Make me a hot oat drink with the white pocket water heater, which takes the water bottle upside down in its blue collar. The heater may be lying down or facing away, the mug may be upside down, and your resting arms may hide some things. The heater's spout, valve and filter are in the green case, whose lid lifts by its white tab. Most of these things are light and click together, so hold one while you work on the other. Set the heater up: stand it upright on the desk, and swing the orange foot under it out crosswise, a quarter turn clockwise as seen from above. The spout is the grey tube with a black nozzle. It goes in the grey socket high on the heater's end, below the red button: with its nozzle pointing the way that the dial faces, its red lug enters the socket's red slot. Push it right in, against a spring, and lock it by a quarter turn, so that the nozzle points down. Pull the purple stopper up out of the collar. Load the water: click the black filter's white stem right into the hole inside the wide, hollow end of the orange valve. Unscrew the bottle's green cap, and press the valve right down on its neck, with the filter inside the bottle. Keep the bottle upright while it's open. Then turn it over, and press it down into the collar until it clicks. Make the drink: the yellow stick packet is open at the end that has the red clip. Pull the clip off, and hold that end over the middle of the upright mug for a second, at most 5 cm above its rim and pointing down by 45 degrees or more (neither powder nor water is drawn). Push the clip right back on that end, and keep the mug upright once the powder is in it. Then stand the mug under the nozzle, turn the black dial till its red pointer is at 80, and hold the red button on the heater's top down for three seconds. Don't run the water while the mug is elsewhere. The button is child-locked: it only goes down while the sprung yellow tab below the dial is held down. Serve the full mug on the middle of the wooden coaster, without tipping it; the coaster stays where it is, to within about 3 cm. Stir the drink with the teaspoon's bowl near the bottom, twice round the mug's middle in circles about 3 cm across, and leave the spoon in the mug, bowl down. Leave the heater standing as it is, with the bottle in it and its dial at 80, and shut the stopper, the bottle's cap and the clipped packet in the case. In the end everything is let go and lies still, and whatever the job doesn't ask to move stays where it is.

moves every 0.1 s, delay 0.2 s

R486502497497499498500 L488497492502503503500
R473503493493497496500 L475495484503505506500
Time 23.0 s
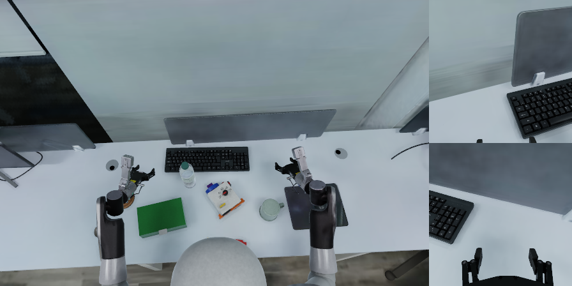C560 R573781384474556578595500532070e589770259 L412781378521555581597499476069e402767248

R463501493492496496500 L465495479504505508500
R476498497496498497500 L478497485502504505500
R475498497496497498478 L478498484502504505500
R471502494493497497478 L475494482504506507500
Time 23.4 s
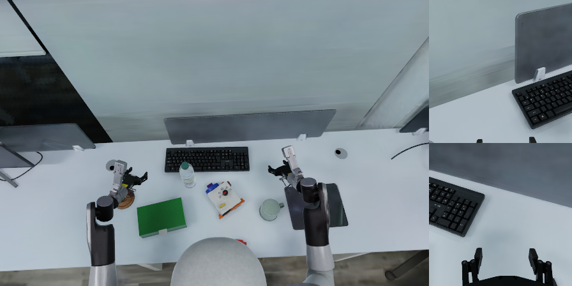C560 R563783382474565572594498535070e588769262 L403779372523553582595508469069e395764242

R464501493492496496485 L467495478503505508500
R477499495495498496500e538466515 L478498485502503505500
R481502493493499493500e539458521 L480498482502504505462
R474504491491497493500e528459527 L479497476503506507462
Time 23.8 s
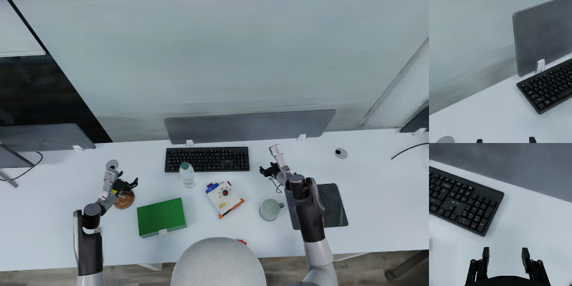C560 R551784380473570565592500539049e592764268 L394776365524551583591517463069e390759234

R469504491491496492500e516462532 L473496471504506509473
R483500497495498494500 L483500480502504506492
R482497499496498496500 L487501478502504506500
R473501495493498496500e495479526 L487498471504507507500
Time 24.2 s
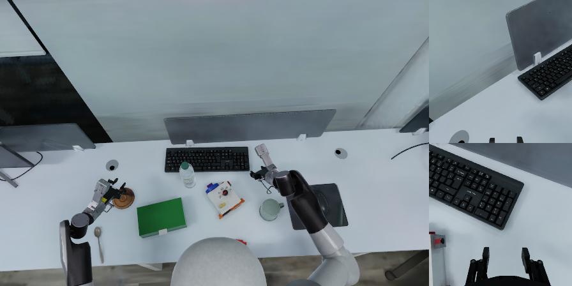C560 R540786376476579556590497543049e599751277 L386775356526549583586527457032e387755225

R465501494493496495500 L484499465504507508500
R479497500497497496500 L489501476502504506500
R477498498496497497500e489484521 L495502475502504506500
R471501494493498496500e484481526 L498500468504506507500
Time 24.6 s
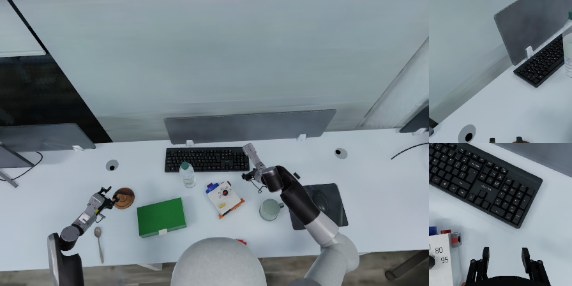C560 R530787374478585547589497546049e596745286 L381774346529547583579538451032e387753215

R465500494492497495500 L496501462504507508500
R477498499496497497500 L497502476502504505500
R476499498496497497500 L503503477503504505500
R471502494493497496500e478477523 L510502471504507508500
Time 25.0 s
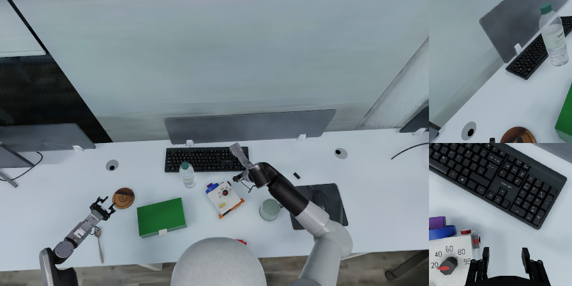C560 R519788371482591537587497549049e588738296 L381773333532545583569549447032e391752205

R462501493492496496500e471473526 L511504464504507508500
R467498496493497495500 L516504467504507508500
R465499495493497495500 L520506469504507508500
R464501494493496495500 L523506470505507508500
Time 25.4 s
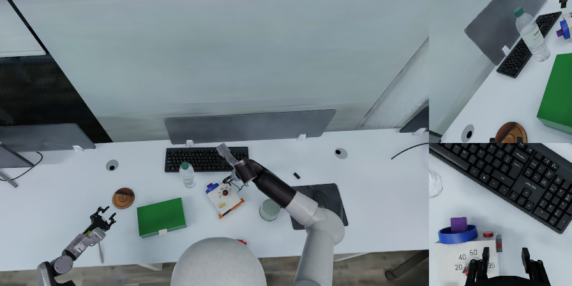C560 R507790367485595526585499553049e579732302 L385774322536543583559559444032e397752197

R476500497496497497500e475476513 L515505480503504505500
R477500497496498497500e474474511 L517507484502504504500
R475500497494498495500 L524509483504506507500
R465500493493496495500 L529512480504506507500
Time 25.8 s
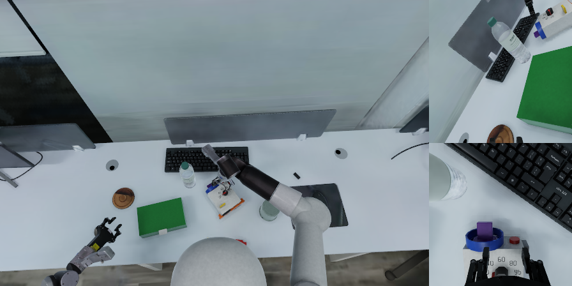C560 R495792365490598515583500556049e564723309 L394777312539542582546568443032e406752188

R476499496496497497500 L520508487502504504500
R493496503 L521510491502504504500
R500498503 L528515492504505506500
Re497489501 L534518491504506505500
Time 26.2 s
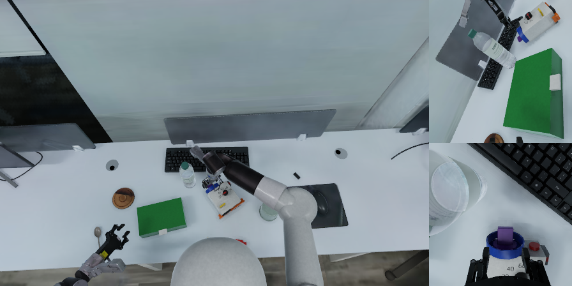C560 R487792363493599510581500559049e555716311 L404781307541542581535574443032e413753184

Re497488501 L522511494502504503500
R502498503 L521511497502504503500
L527516497503505505500
L532517497504505504500
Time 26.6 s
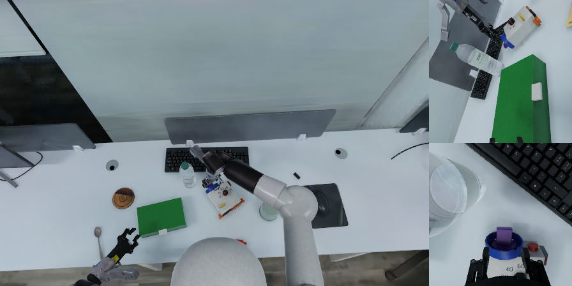C560 R487792363493599510581500559049e554713311 L413787305544542580526579444032e420755182

L523510499503503502500
Re497491500 L518508500503503502500
Re497489500 L517509499503503503500
R501498501 L516508499502502502500
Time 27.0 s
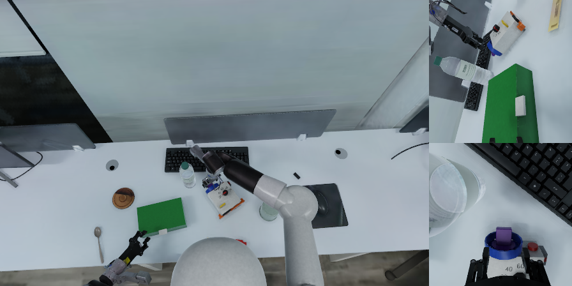C560 R487792363492599509581501559049e554712311 L422792304546541579518582446032e427757182

L513506500501502501500
L511504500502502501500
L509504500502501501500
L508504500501501501500e498496497
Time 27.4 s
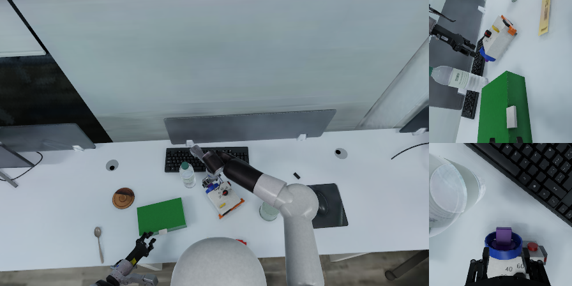C560 R487792363493599510581500559049e554710311 L427795303547541578515584447032e430758182

L507503500e494495496
Re497493500 L508505498500502502500
Re497492500 L508504499
L505501500
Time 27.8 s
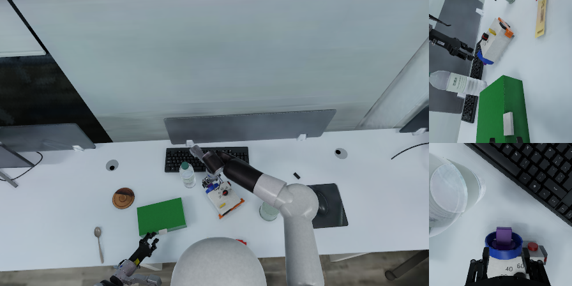C560 R487792363493599510581500558049e554710311 L430797303547541578512584448032e431757182

L502500501e494497498
Le493496498
L501501499
hold
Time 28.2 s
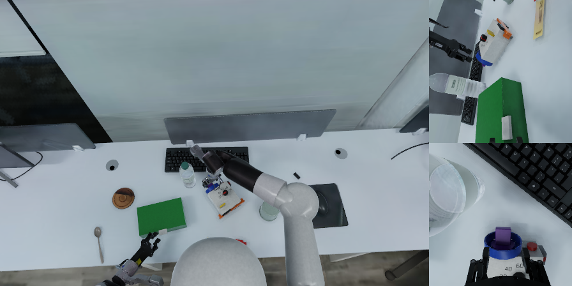C560 R487791363493599510581500559049e553708311 L430797303547541578513585448032e431757181

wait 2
R500502501 L502502502
R499505501 L504502504
R500507501 L504502506
R500507500 L504502506
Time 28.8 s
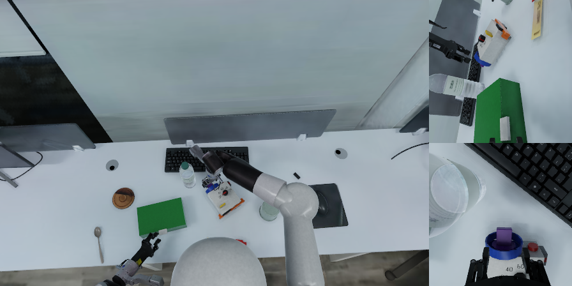C560 R487792363493599510581500559049e553709311 L431798304547541578512585448032e430757181

R500507500 L504503506e494501502
R500507500499501500500 L504503506e493501502
R500507500 L504504505
R500506501 L503503505
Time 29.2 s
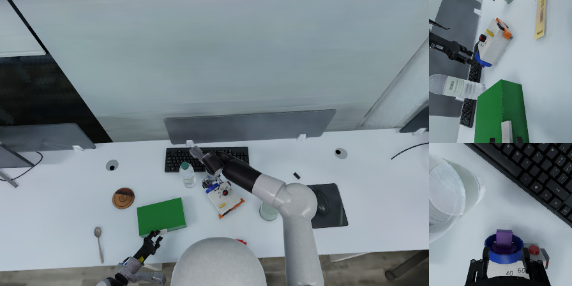C560 R487795363493599510581500558049e552710311 L433799306547541578512584448032e429758183

R500507501 L503502506
R500507500 L503502506
R500508500 L504503506
R500507500 L503503505
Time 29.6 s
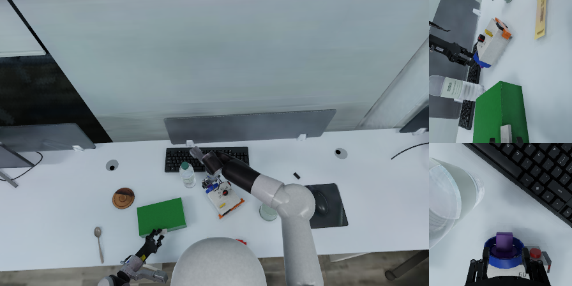C560 R486797364493599509581500558049e552712311 L434800308547541578512585448032e428759184

R500507500 L503502506
R500507501500501500500 L504503506e495502504
R500507501 L505503507e495503504
R501506500 L504503505
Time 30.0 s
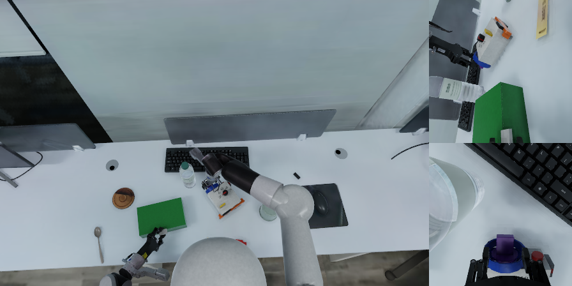C560 R486799364493599509581500558049e551713311 L435801310547541578513585448032e428760185

R501507500 L501501503
R501509501
R500510501
R500507500
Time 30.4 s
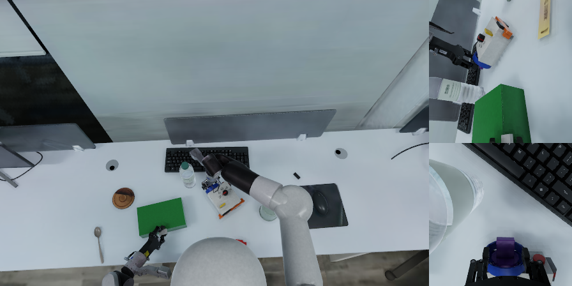C560 R486802364493599510582500558049e550714311 L436801311547541578512585448032e428760186

R501506500
R501507501500501499500
R501509500
R500507500
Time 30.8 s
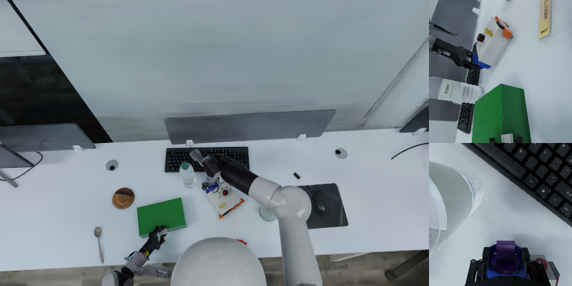C560 R486804364493599510582500558049e549716311 L436801311547541578512585448032e427760186

R501507500
R501507500
R501509500
R501506501
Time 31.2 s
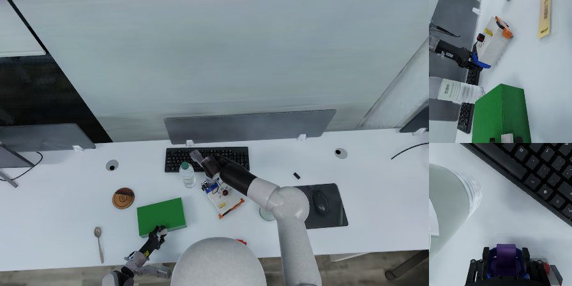C560 R486806364493599510582500557049e548717311 L436801311547541578512585448032e427760186

R501504500499501500460
R501502500499501500460
R501502500500500500462
R501501500500500500471
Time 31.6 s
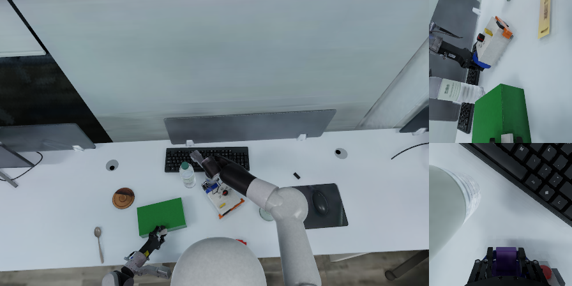C560 R486807364493599509582500557030e548718310 L436801311547541578512585448032e427760186

R501501500500500500471
R501501500500501500471
hold
hold
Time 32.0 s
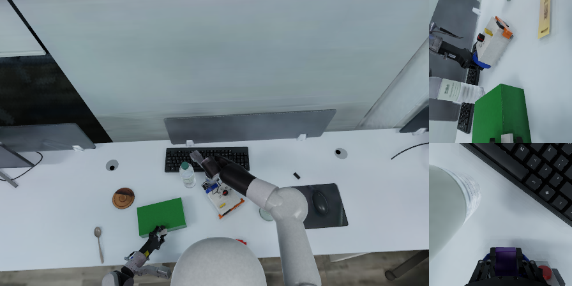C560 R486807364494599510582500557030e548718310 L436801311547541578512585448032e427760186

hold
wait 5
R501493500504500503490 L500487501497501499500
R500485500509501505490 L500474502494501499500
R500479500512502507490 L499467505492501499500
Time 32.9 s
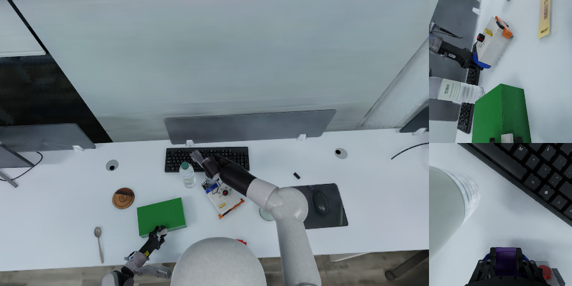C560 R486807364492599512583500557030e551717311 L436800311548542577514583446032e425760186

R499476500512501507490 L499467506491500498500
R500475500512501507490 L499466510491500498500
R499475500513501507490e530503495 L498466513491501498500
R499477499512501506490e527507495 L497467518491501499500
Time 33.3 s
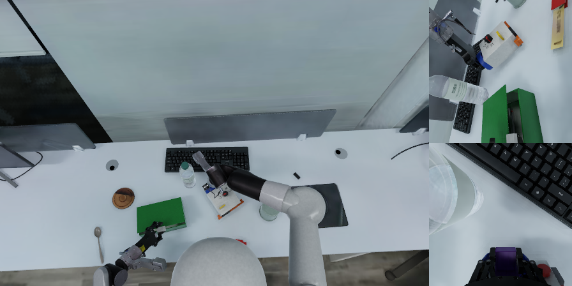C560 R485798364483594531584498554030e565716310 L435786314550553569517572433032e414760192

R498482497510501506490 L495467522490501499500
R498486498508501505490 L496472520493501499500e450487535
R498484497509501506490 L494475524493500499500e446477537
R498481497511501507490 L494480524489501499500
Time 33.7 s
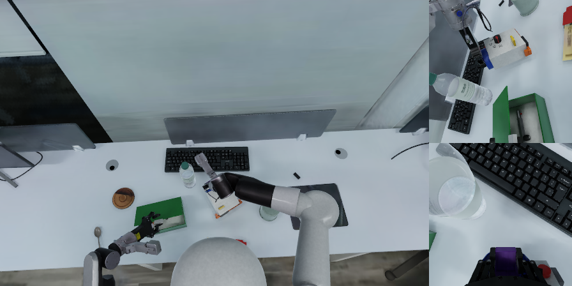C560 R485792363477588542585497552030e573717308 L434776320552559562519563425032e401759204

R498482496511501506490 L494480525491501499500
R498484495511501506490 L493482529492500499500e461466544
R497484494512501506490 L493484532490500498500e460455546
R499487494510501505490 L490488528491500500500
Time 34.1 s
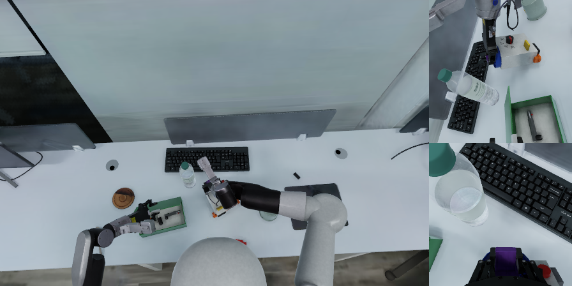C560 R484786362471578556587497550030e579718306 L433769330555565553521551416032e384750221

R498487492511501506490 L489490531491500499500
R498485492514502508490e510514493 L491492534489500498500e488472548
R498490492510501506490e507513495 L492492529493500499500e492476537
R497492490510501506490 L492494525495500500500
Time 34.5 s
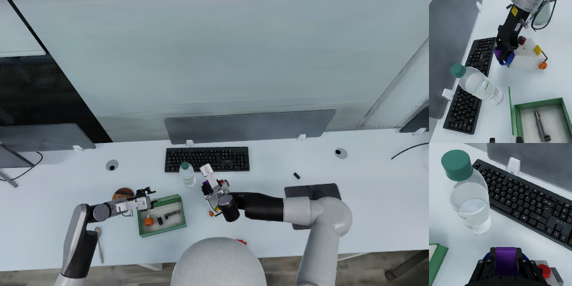C560 R483780359466563570588496547030e583721304 L430766342557571541521536409032e376739238

R496486490515502508490 L495499525493500498500
R495489484516501509490 L496500529492499497500
R495491483515501509490 L496501529492500497500e507489538
R495493482515502508490 L499499518496500498500e500483521
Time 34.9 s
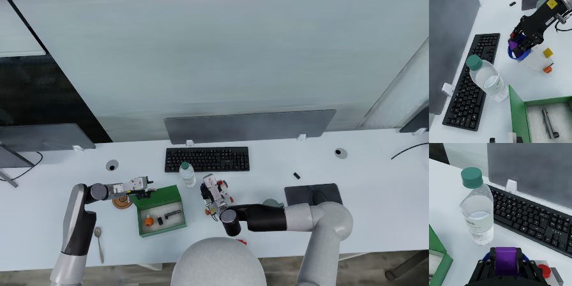C560 R482776354462542582590497544030e584728302 L426766352558574532522524405032e376735253

R493493481516502509490 L498498508
R492497481514501508490e493533490
R493500484512500507490e495535486
R496502489509501506490 Le494486499
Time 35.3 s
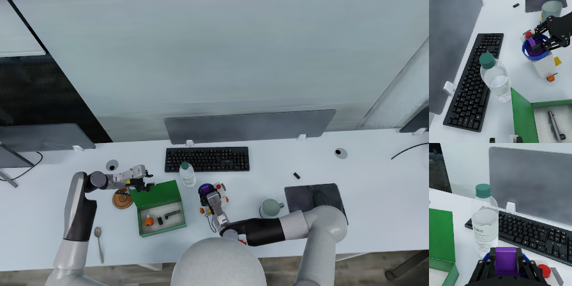C560 R480772348460520590591497541030e582735300 L426765356559575531522522405032e377732258

R496501491507501505490 Le493483498
R495500493507501504490e497526486 L496501499
R495500493507501503490e499529481
R498503494505501503490
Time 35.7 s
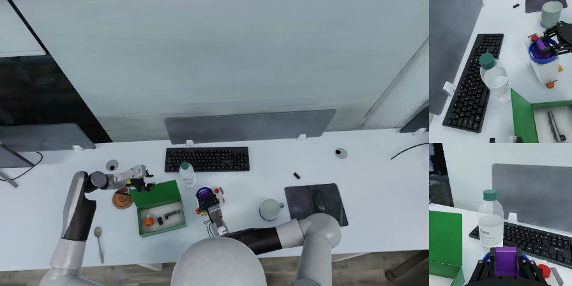C560 R479773344460506592592499540030e580745296 L426765356559575531522522405032e375728258

R497502494506501504490 Le497490500
R497498496505501503490e499519485 Le496488500
R497499498e502515486
hold
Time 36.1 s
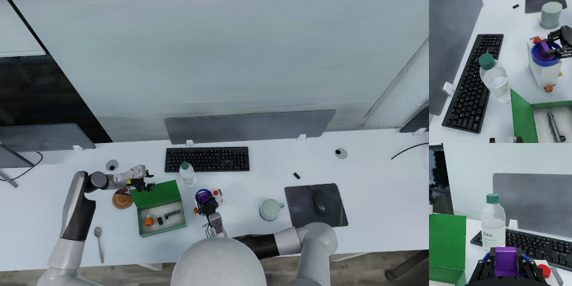C560 R478774342462498592592500538030e580753291 L426765356559575531522522405032e375726258

R500497502
R500496502
R500496502
R499497501
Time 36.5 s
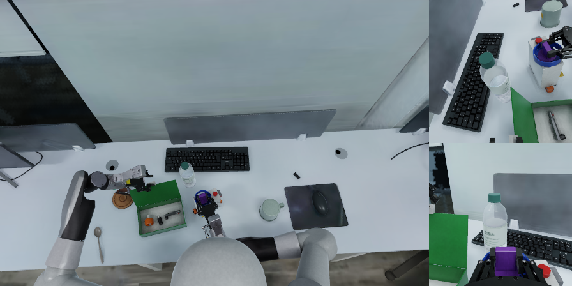C560 R478774342462498593593500538030e580756288 L426765356559575531522522405032e374725258

R499497501
R499497501
R499496501
R499496501
R499497500
R499497500
R499497500
R499497500
R499497500
R499498500
R499498501
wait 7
R500502500 L494489493500500500537
R500505500 L487477485499500499537
R500505499e504512485 L487479488500499499526
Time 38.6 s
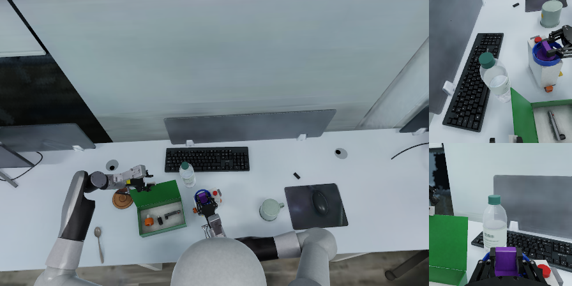C560 R478774342462498593593500538030e580756288 L425764354559575531522522405042e374724256

R500504498500499500515e506516481 L498485483500498497508
R503505499499501500515 L509488473498498494500
R503504500499501499513 L508491469497498494500e491479470
R503495499499499499500e509507487 L515495473498498495500e493480474
